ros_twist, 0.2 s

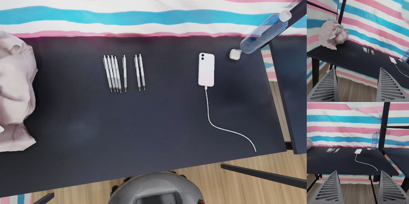R 218 -244 175, 93 4 -36, 4 -100 0, 118. L 215 258 172, 94 -1 -35, 11 -94 32, 119. Base. Camera 530 148 779, 18 -17 -97, -13 -98 14

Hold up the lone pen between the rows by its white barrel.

right_twist: {linear: {x: 0.000, y: 0.000, z: 0.000}, angular: {x: 0.00, y: 0.00, z: 0.00}}
right_gripper: {position: 0.119}
left_twist: {linear: {x: 0.000, y: 0.000, z: 0.000}, angular: {x: 0.00, y: 0.00, z: 0.00}}
left_gripper: {position: 0.119}
cmd_vel: {linear: {x: 0.048, y: 0.003}, angular: {z: 0.00}}
